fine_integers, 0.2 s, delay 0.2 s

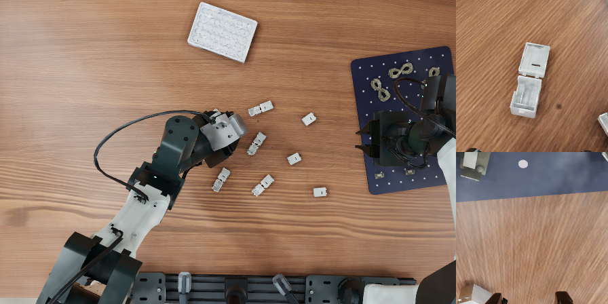R 326 -250 59, 0 42 -91, -100 -4 -1, 24. L 351 13 47, 45 -68 -58, -84 -55 -1, 34. Camera 294 17 894, 0 1 -100, 2 -100 -1
32552,-24956,5893,-20228,19407,4289,2422,35080,1305,4746,21679,-11770,11273,3373

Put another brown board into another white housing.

35442,-35674,4156,-14969,23201,3556,2382,34848,2125,4267,20780,-12439,10817,3336
